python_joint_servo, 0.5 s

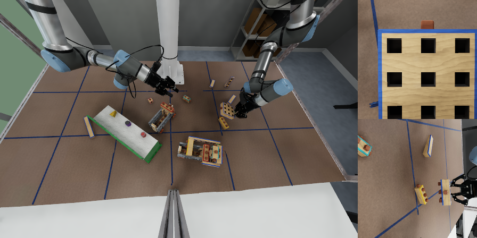R joints 34 -57 99 -32 110 -80, 449 22 287, 23 80 -56, 9 55 83, 58. L joints -61 -100 -88 -132 -142 49, 524 446 130, 1 -36 -93, -97 24 -10, 31. Camera 857 1 809, -41 7 -91, 6 100 5
right.servo_j([0.585, -1.000, 1.720, -0.552, 1.915, -1.394])
right.gripper.move(0.058)
left.servo_j([-1.059, -1.749, -1.541, -2.307, -2.476, 0.848])
left.gripper.move(0.031)

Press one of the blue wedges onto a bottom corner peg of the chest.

right.servo_j([0.564, -0.915, 1.636, -0.563, 1.856, -1.398])
left.servo_j([-1.029, -1.770, -1.562, -2.345, -2.502, 0.788])
left.gripper.move(0.000)
